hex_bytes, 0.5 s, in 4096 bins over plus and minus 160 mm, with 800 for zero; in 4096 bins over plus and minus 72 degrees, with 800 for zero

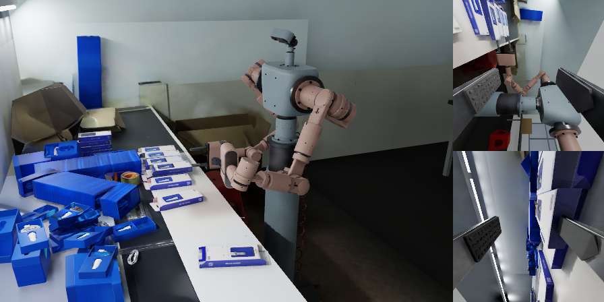R -179 783 2045, -95 -1 -31, -1 100 0, 81. L -15 591 1594, -18 0 98, 0 -100 0, 82. Camera 874, 0 34 94, 100 0 0

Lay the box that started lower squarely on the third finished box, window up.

7F97FC92D800800800011800800800800800800001
